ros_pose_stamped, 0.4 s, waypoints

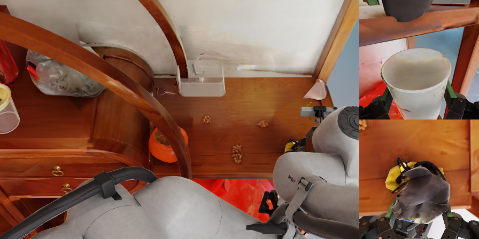R 479 -331 18, 29 -6 -95, -4 -100 5, 71. L 462 -323 -105, 89 -43 -18, -44 -90 0, 75. Camera 8 -1 857, 60 0 -80, 0 -100 0
right_pose: {position: {x: 0.4792, y: -0.3315, z: 0.0181}, orientation: {x: 0.988, y: -0.017, z: 0.148, w: 0.029}}
right_gripper: {position: 0.0713}
left_pose: {position: {x: 0.4619, y: -0.3232, z: -0.1047}, orientation: {x: 0.747, y: -0.172, z: 0.626, w: 0.144}}
left_gripper: {position: 0.0749}

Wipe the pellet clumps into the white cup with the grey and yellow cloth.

right_pose: {position: {x: 0.5533, y: -0.3385, z: 0.0201}, orientation: {x: 0.989, y: -0.017, z: 0.147, w: 0.029}}
right_gripper: {position: 0.0457}
left_pose: {position: {x: 0.4623, y: -0.2862, z: -0.1046}, orientation: {x: 0.749, y: -0.165, z: 0.627, w: 0.137}}
left_gripper: {position: 0.0503}
